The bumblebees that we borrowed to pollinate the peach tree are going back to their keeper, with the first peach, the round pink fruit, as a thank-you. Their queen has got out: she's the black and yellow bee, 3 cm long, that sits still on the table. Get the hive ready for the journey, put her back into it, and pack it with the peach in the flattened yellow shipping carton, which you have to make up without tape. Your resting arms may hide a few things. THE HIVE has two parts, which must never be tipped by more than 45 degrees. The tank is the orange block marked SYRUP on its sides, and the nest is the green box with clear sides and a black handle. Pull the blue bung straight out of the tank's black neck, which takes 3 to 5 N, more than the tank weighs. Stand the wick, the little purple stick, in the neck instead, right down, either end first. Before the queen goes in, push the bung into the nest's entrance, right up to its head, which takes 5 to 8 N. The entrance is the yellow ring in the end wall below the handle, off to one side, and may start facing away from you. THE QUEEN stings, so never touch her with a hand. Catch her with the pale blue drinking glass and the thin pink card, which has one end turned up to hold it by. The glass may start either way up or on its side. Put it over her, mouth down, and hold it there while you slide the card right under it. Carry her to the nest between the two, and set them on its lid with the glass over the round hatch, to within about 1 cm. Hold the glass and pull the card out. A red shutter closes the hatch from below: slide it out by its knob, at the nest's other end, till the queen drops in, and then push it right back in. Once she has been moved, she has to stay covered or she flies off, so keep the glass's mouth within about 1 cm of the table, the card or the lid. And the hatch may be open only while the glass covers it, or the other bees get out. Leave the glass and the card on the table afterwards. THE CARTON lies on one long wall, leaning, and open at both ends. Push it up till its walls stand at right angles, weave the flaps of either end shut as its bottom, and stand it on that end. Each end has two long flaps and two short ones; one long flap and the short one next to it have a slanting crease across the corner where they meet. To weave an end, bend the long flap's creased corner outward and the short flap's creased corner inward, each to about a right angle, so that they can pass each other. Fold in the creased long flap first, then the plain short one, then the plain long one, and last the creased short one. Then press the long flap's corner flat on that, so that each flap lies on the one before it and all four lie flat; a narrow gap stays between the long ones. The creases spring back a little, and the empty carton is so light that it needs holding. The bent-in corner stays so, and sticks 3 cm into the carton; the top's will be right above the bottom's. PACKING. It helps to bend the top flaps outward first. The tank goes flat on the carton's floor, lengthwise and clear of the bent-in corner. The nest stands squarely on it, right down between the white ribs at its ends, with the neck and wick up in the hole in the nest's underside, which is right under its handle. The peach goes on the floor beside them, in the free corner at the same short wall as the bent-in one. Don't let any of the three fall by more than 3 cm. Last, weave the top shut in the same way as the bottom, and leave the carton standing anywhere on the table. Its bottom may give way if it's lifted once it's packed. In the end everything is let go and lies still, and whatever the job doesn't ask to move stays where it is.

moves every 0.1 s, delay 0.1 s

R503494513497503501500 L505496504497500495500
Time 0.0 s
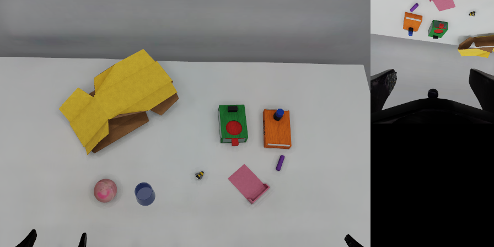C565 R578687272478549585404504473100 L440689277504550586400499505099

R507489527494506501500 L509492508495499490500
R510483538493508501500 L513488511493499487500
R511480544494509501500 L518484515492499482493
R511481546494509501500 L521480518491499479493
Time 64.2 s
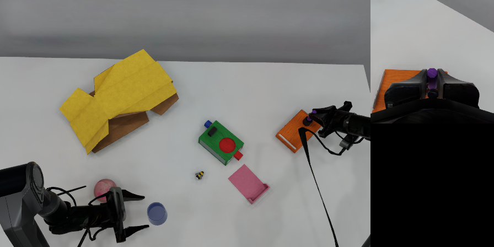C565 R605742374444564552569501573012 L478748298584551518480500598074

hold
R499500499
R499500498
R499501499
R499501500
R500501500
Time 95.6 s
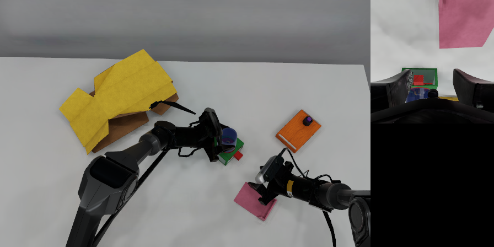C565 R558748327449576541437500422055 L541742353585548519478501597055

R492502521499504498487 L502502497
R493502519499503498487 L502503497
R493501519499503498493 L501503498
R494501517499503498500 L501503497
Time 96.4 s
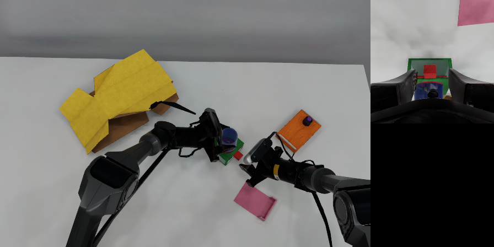C565 R552749338451576543433499426043 L541742353586548519478500597055

R497501509 L500504498
R497501508 L500504498
R499500506 L500503499
R500500504 L500503499
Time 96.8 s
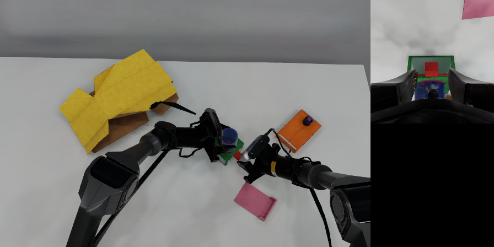C565 R551749340451576543433499426043 L541742353586548519478500598055

R501500503 L500503499
R501500502 L500503499
R501500502 L500503499
R501500502 L500503499
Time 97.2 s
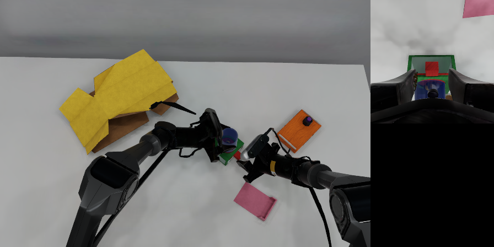C565 R551749341451576542433499426043 L541742353586548519478500598055

R501500502 L500502499
L500502499
L500502499
L500502499
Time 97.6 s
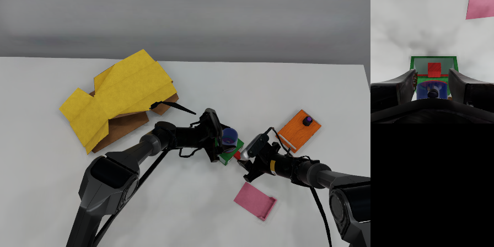C565 R551750341453577543433500426043 L541742353586548519478500598055

L500502499
L500502499
L500502499
R497504503 L500502499
R495507505 L500502499
R494510506 L500502499
R495510505 L500502499
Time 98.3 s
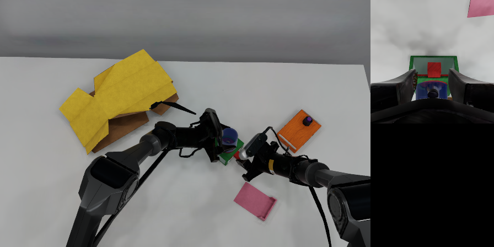C565 R550750342453577542433500426043 L541742353586548519478500597055

R496509505 L500502499
R496509505 L500502499
R497507504 L500502499
R498507503 L500502499
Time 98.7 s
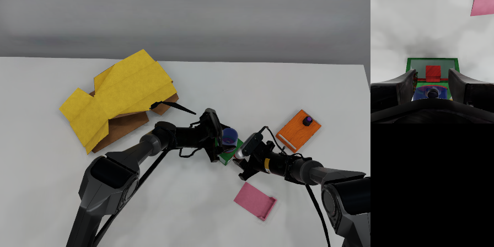C565 R548753343453577542434500425043 L541742353586548519478500597055

R498507503 L500502499
R498506502 L500502499
R499504502 L499502499
R500502501 L500502499
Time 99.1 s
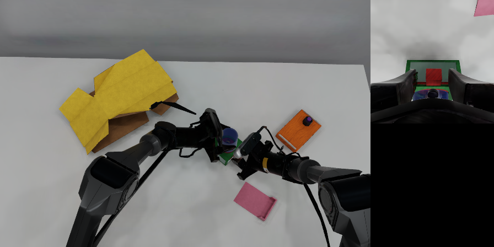C565 R548755344453577542433500425043 L541742353586548519478500597055

L500502499
R500501501500501500460 L500502499
R500501501500501500460 L500502499
R500501500500501500472 L499502499
